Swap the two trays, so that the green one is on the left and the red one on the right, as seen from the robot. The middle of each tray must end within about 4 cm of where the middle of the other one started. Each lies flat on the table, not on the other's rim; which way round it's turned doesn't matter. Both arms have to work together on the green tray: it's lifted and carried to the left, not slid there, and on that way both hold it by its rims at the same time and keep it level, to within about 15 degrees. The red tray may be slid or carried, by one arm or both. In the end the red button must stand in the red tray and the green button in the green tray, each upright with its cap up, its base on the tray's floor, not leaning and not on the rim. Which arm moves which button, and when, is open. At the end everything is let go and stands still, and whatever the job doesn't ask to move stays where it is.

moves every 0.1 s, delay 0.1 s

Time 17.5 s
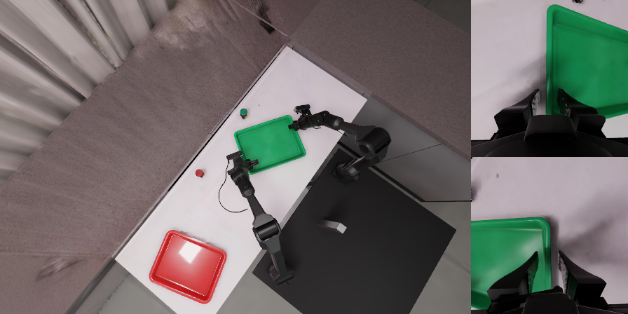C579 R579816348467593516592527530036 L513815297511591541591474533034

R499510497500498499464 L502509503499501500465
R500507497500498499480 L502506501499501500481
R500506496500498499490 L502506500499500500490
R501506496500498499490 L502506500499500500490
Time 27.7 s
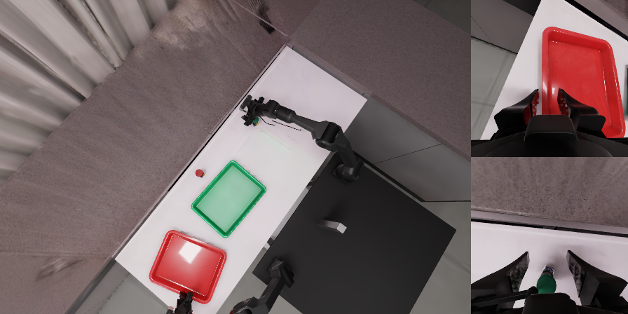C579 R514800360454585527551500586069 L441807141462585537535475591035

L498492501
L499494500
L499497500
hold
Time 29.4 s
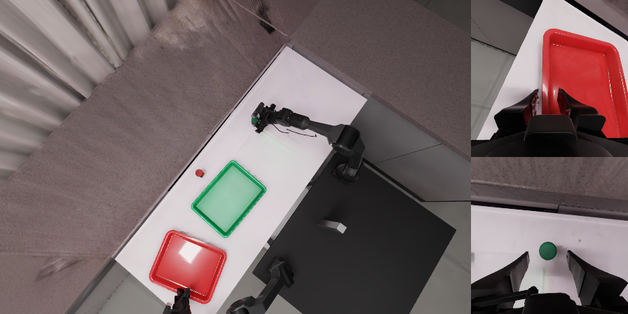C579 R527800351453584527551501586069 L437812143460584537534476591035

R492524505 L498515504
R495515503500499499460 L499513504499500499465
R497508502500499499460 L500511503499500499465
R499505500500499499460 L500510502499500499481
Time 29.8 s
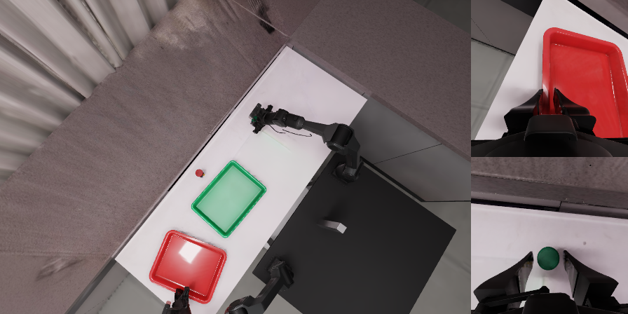C579 R525806353453584527551501586046 L436813144459583537533476591010

R500504500500499499463 L503511504
R500504499500499499464 L503511504
R500504500500499499464 L503511503
R501494499 L503500504
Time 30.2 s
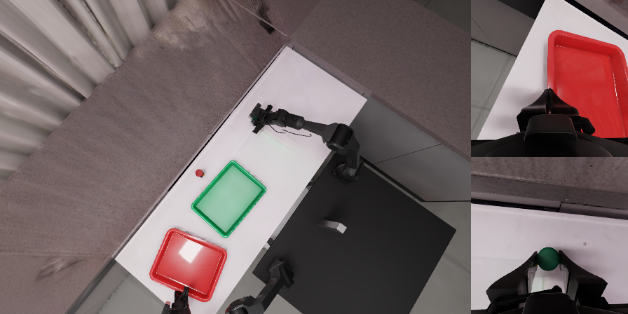C579 R525806353453584527550501586037 L435813143458583536533477592000

R501485499 L504489504
R501473499 L504476504
R502463499 L504464503
R503455500 L502453502
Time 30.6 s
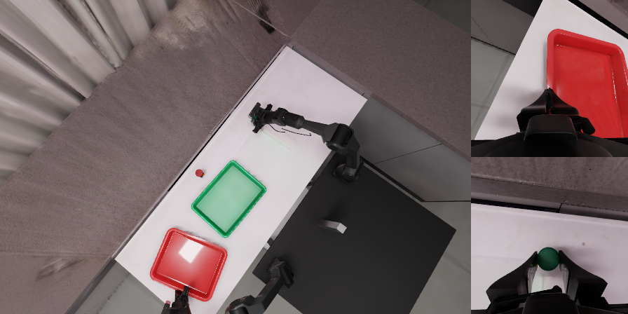C579 R525803353454585526550500587037 L436812145461584537533476591000

R505453502 L499446498
R510457506 L498458497499500503500
R515460512 L499472497
R520464519 L499483496
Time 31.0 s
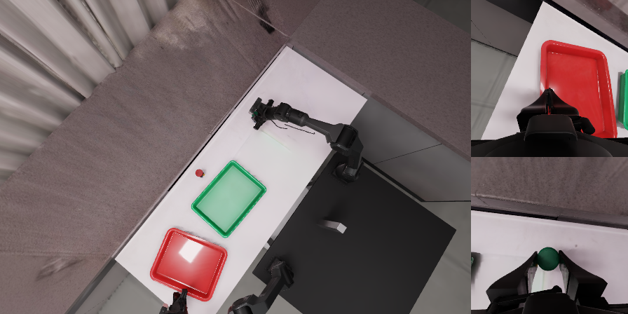C579 R525790353453585526549500587037 L437802146462584538534475591000

R522467522 L499485495
R517476516 L498485495
R515479513 L498485495
R514480512 L498487496
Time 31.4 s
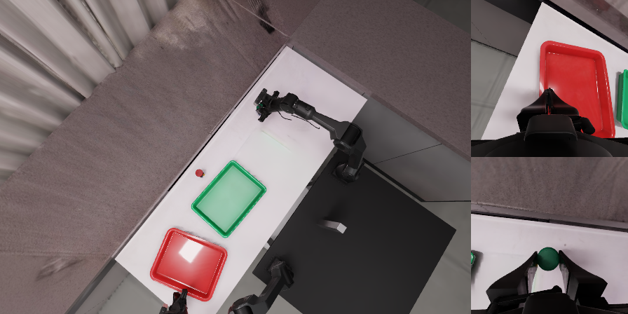C579 R530782360454585526549500587037 L437800146462584538534475591000

R514479512 L499492497
R512482510 L499496498
R511484508 L500499498
R510485506 L500500498
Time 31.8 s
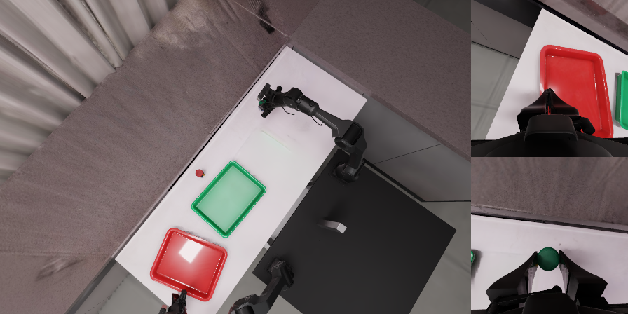C579 R532778363454585526549500587037 L436798146460584537534476591000

R509486506
R509486506
R508486506
R508487505
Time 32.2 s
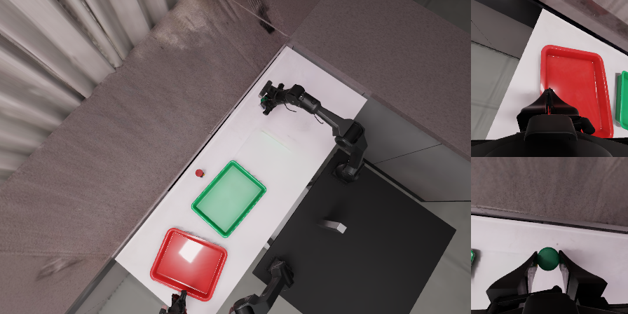C579 R534775365454585526549500587037 L436798145460584537534476591000

R508487505
R507490503
R506492502
R505494501
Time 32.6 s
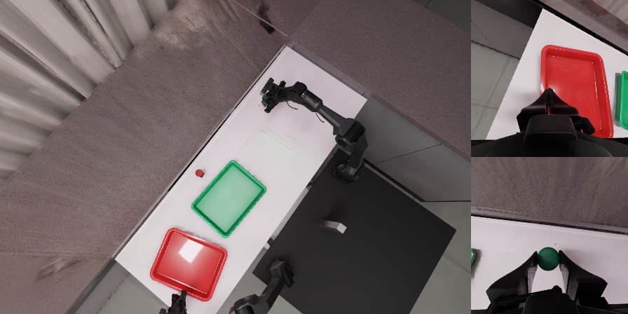C579 R535773367454585526549500587037 L436798145460584537534476591000

R504494500
R503494500
R503494500
R503494500
R502496500
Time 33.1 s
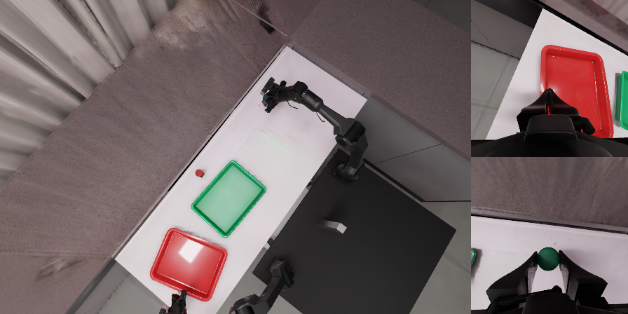C579 R536773367454585526549501587037 L436798145460584537534476591000

R501498500
hold
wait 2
L506509497502500499535
L512519494503500499535
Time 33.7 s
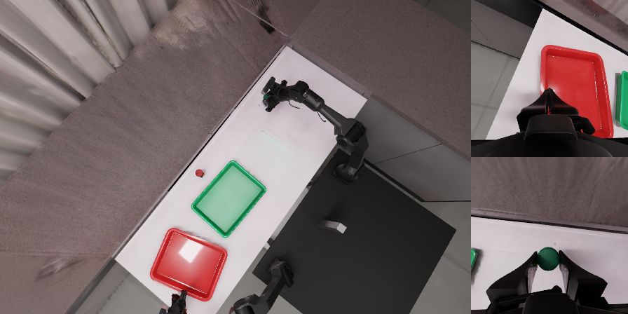C579 R536772367453585526550501587037 L436798145460584537534476591011

L516525492504500498523
L516527492505500498505
L506527500504500499500
L497528507
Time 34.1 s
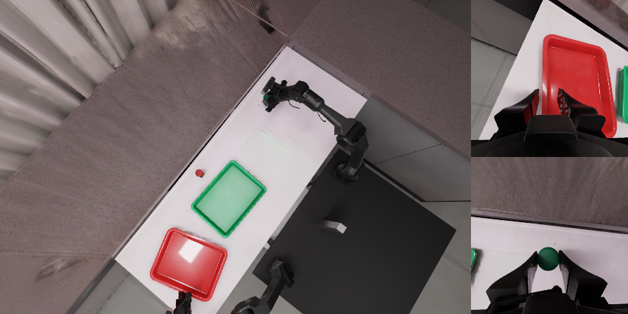C579 R536772367453585526550501587037 L441803142461583539534473590035

L495524510
L494522512
L495520513
L495519512
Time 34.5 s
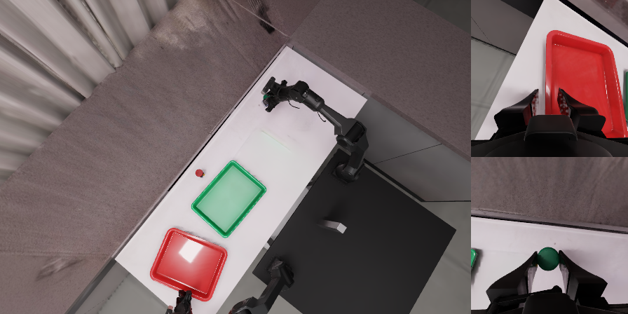C579 R536772367453585526550501587037 L439809143460583539533473591035

L496518512
L497516511
L498513510
L499513509
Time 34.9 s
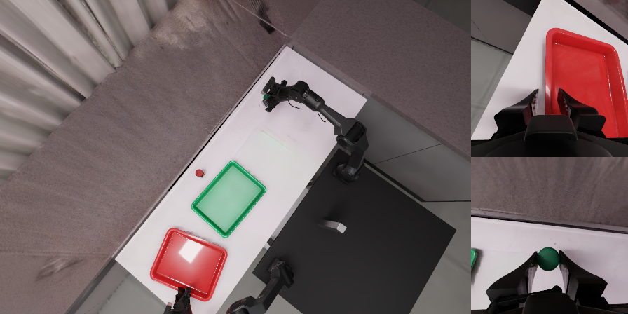C579 R536772367453585526550501587037 L438812144460583539533473591035

L499514509
L498515510
L499513510
L500510509501501498465
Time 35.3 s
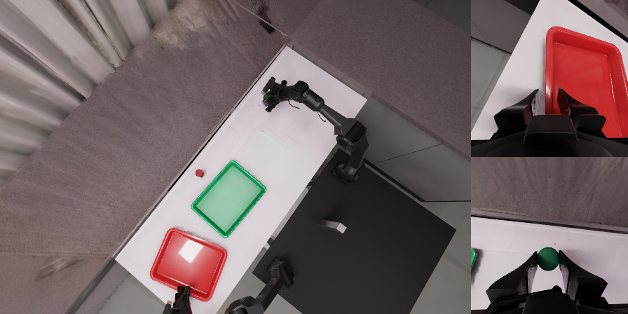C579 R536772367453585526550501587037 L437814145460583539533473591035

L501508507501501499465
L502507506502501499481
L502507505501501498485
L502507505501501498485
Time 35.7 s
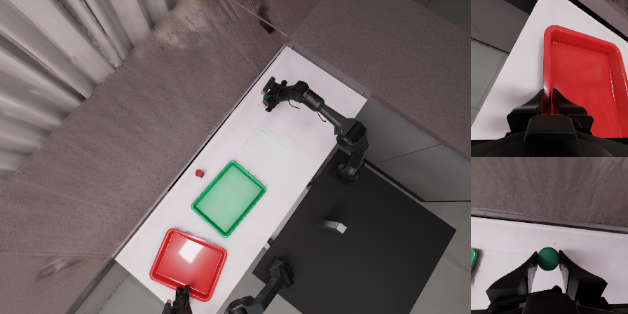C579 R536772367453585526550501587037 L437815146460583540533473590016

L502507505501500498485
L502507505
L502506504
L502506504
L502506504
L502506504
L502505503
L502505503
L502505503
L502505503
L502505503
L502505503
L502505503
L502505502
L502505502
L502505502
L502497502
L502489503
L502480503
L503471502
L503472501
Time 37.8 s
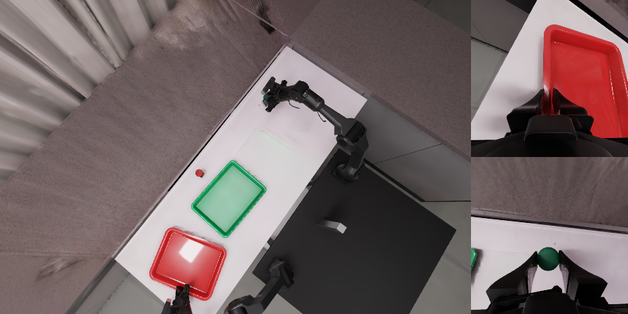C579 R536772367453585526550501587037 L437815147461583540532472591016

L502474500
L499475497
L498475496500500503490
L497477496500500504490
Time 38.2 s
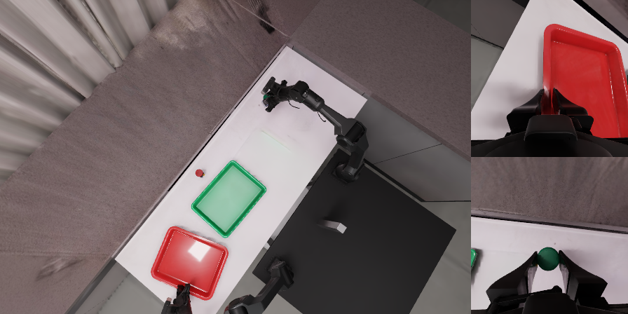C579 R536772367453585526550501587037 L438813148465584541533470590016

L496483496500499504490
L497491496
L498497497
L499499498
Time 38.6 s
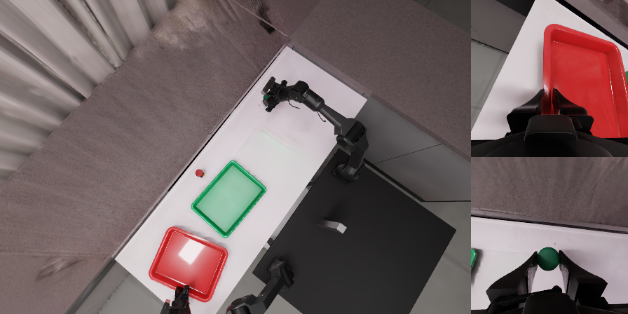C579 R536772367453585526550501587037 L438808148463584540534472590016

hold
hold
hold
hold
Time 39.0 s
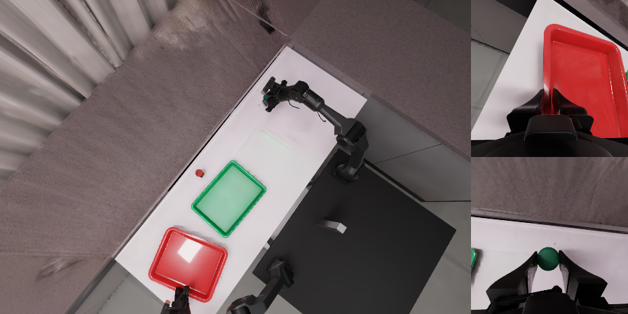C579 R536772367453585526550501587037 L437808148462583541534471590016

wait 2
L500488500
L500476500
L503466504
L507462508
